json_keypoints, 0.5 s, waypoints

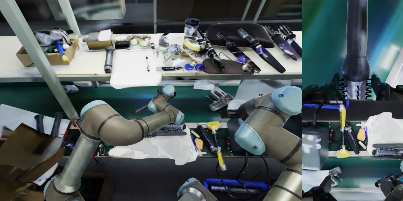R 372 -367 427, 47 0 -88, -1 100 -1, 88. L 775 -58 83, 50 11 -86, 73 48 49, 60. Camera -48 -27 997, 67 4 -74, 4 -100 -2
{"right": {"points": [315.1, -366.7, 532.9, 372.3, -421.1, 427.6, 371.2, -313.5, 426.5]}, "left": {"points": [715.0, -72.0, 185.7, 804.3, -39.2, 102.5, 746.0, -77.3, 63.2]}}

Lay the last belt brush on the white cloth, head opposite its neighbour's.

{"left": {"points": [689.7, -67.2, 205.0, 768.4, -51.4, 113.7, 738.4, -68.1, 93.6]}}
